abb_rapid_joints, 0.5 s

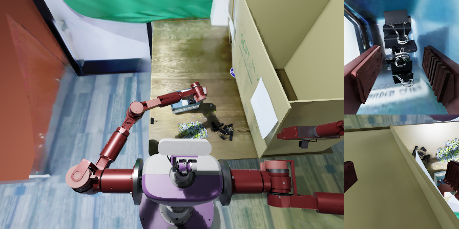R joints 109 22 -45 -115 136 114 -135, 186 -472 443, 31 5 -95, -2 100 5, 92. L joints 0 113 20 -40 -88 65 -74, 634 -107 76, 35 -6 -93, 10 -99 10, 39. Camera -181 38 1262, 50 0 -87, 0 -100 0
T_ROB_R: MoveAbsJ [108.6,21.7,-45.1,-115.4,135.6,113.8,-134.6], vmax, fine, tool0;
T_ROB_R: g_MoveTo 92.0;
T_ROB_L: MoveAbsJ [-0.2,113.3,19.8,-40.4,-87.6,65.4,-74.4], vmax, fine, tool0;
T_ROB_L: g_MoveTo 39.4;

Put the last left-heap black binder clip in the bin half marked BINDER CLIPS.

T_ROB_L: MoveAbsJ [-9.2,107.3,14.4,-52.1,-89.6,75.3,-89.4], vmax, fine, tool0;
T_ROB_L: g_MoveTo 57.4;
